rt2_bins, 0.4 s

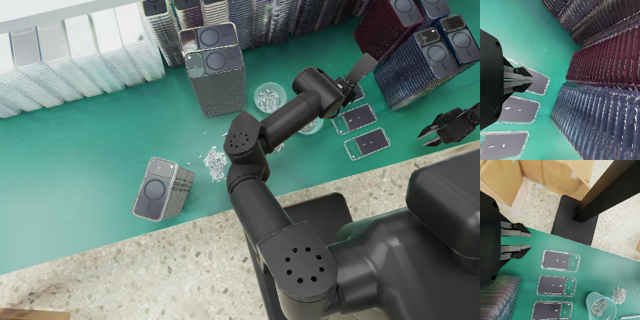R 208 -339 117, -7 25 -97, 96 27 0, 19. L 444 -173 84, 31 -58 -75, -88 -48 1, 2. Camera 127 293 968, 20 -6 -98, -27 -96 0

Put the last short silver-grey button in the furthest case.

0 128 128 128 128 128 128 207 134 114 90 123 124 123 255
